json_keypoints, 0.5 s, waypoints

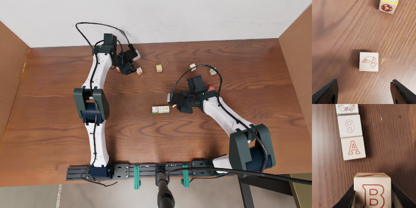R 315 -98 75, 21 46 -86, 98 -14 16, 31. L 541 129 90, 25 -50 -83, -89 -45 0, 54. Camera 44 15 864, 33 -1 -94, -4 -100 -1
{"right": {"points": [289.9, -152.8, 178.4, 290.4, -94.2, 70.7, 339.8, -101.5, 78.8]}, "left": {"points": [510.4, 189.5, 189.0, 507.5, 112.8, 89.7, 573.7, 145.9, 89.7]}}

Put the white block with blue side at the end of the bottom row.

{"right": {"points": [284.0, -155.3, 171.6, 281.3, -93.6, 66.7, 321.3, -95.4, 72.4]}, "left": {"points": [513.6, 179.7, 183.2, 509.7, 101.8, 84.9, 576.5, 132.7, 85.3]}}
